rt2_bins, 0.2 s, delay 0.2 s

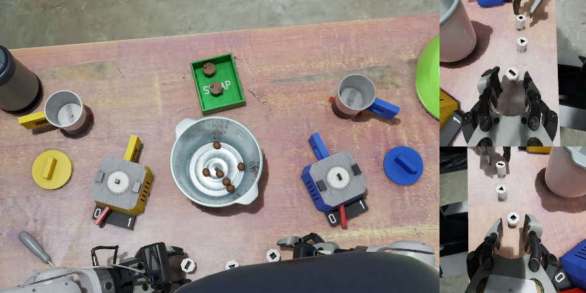R 195 -92 38, 19 84 -51, 97 -22 0, 44. L 193 103 39, 15 -85 -51, -98 -18 0, 45. Camera 194 27 1082, 22 -2 -98, -9 -100 0

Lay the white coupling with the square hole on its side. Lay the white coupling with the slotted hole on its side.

0 128 130 124 128 128 128 161 129 126 125 128 128 128 157
